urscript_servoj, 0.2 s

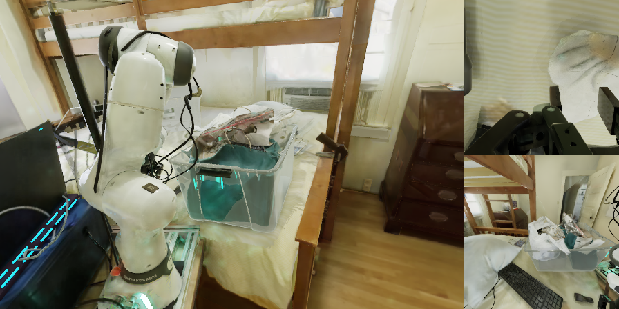R joints 61 24 43 -135 -73 159 92, 520 179 78, 33 -1 -94, 24 97 7, 32. Camera -405 -271 657, 89 7 -46, 5 -100 -6
servoj([1.0610, 0.4253, 0.7587, -2.3630, -1.2688, 2.7681, 1.6062])
rq_move(157)

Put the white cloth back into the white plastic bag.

servoj([1.1020, 0.4892, 0.7108, -2.3181, -1.3405, 2.7657, 1.6346])
rq_move(158)
